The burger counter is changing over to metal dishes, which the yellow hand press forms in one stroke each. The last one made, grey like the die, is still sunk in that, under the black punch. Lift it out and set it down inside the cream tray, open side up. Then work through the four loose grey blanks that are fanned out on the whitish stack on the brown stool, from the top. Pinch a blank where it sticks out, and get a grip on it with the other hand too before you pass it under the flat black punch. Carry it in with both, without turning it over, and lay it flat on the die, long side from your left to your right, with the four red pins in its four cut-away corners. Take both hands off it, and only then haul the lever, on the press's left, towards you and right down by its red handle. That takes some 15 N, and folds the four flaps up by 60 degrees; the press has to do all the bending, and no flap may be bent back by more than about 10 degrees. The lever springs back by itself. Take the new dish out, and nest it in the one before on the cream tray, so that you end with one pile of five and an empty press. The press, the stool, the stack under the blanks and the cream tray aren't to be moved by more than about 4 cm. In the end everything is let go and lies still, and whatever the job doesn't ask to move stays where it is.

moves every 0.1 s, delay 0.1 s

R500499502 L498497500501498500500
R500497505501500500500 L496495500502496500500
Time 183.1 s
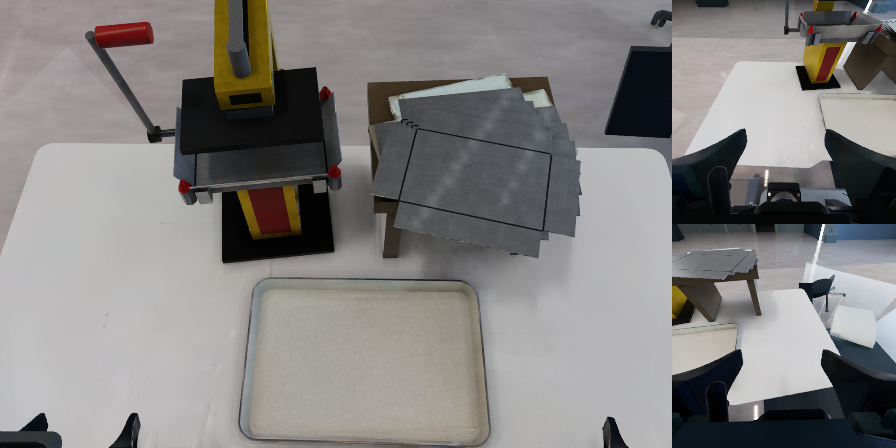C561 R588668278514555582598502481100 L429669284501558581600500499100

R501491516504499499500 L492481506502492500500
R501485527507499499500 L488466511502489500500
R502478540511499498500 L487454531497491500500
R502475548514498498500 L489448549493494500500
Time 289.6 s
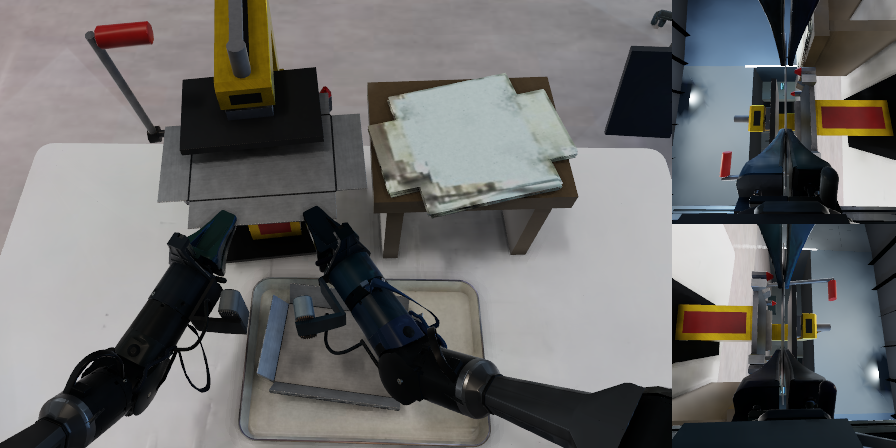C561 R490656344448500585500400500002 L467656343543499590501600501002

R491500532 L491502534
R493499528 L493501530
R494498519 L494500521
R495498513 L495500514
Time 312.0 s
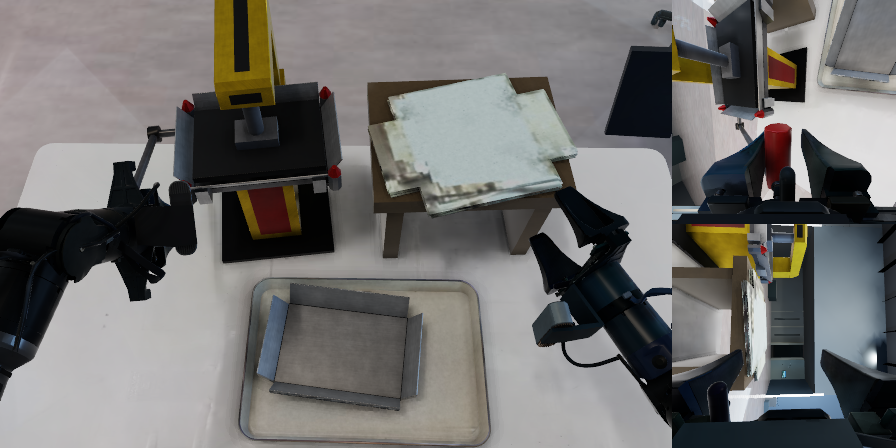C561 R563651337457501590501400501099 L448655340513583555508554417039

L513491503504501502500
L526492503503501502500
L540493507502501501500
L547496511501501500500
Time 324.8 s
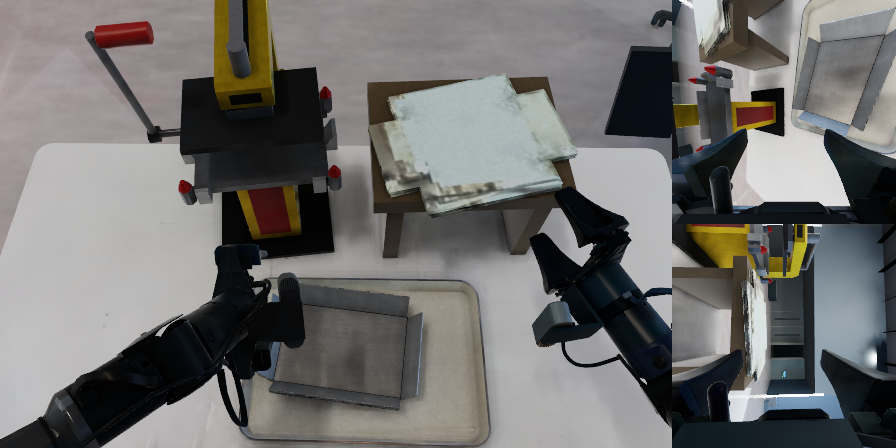C561 R563651337457501590501400501099 L477670321521578559506559420098

L500503499
L500503499
L500503500
L500502500
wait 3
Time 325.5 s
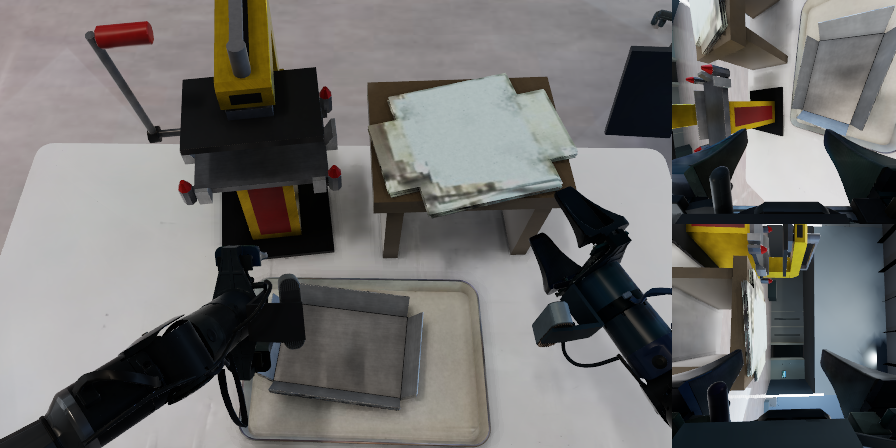C561 R563651337457501590501400501099 L477671321521578559506559419098

hold
hold
hold
hold
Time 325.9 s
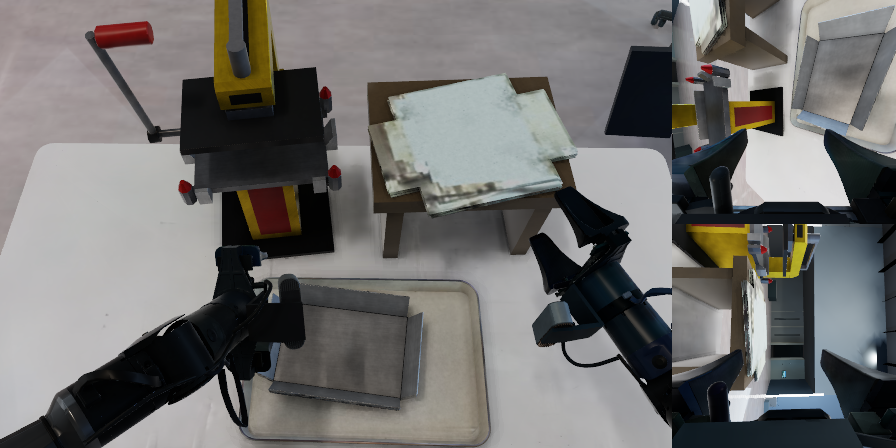C561 R563651337457501590501400501099 L477671321521578558506559419098

hold
hold
hold
hold
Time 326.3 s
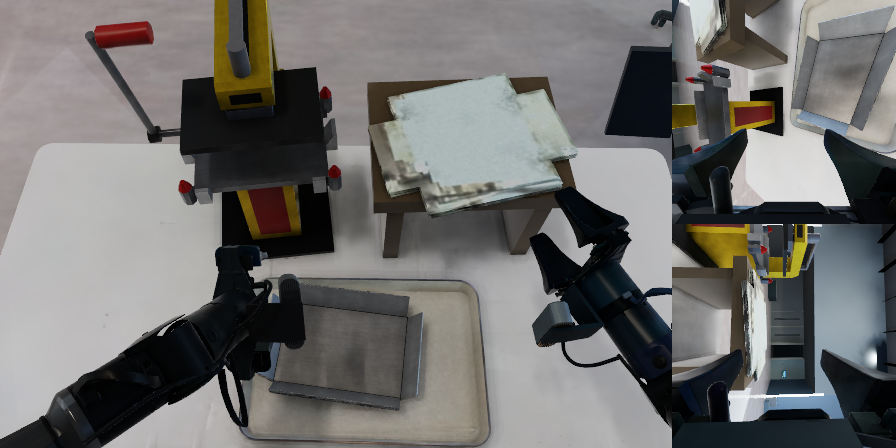C561 R563651337457501590501400501099 L477671321521578558506559419098

hold
hold
hold
hold
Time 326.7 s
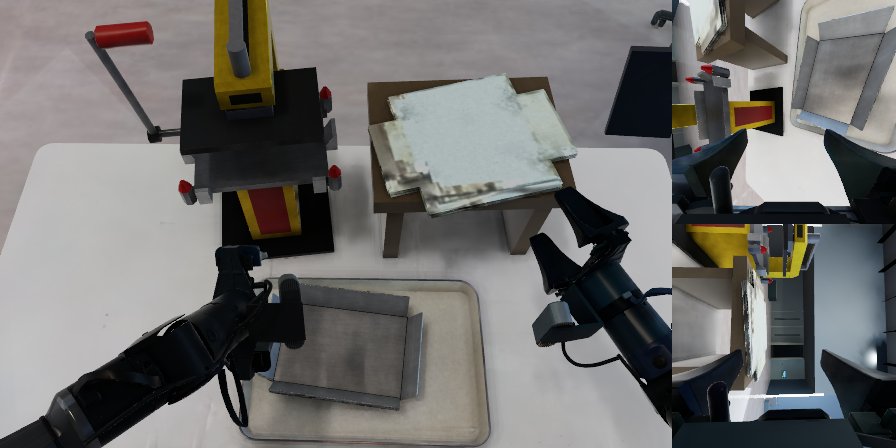C561 R563651337457501590501400501099 L477671321521578558506559419098

done
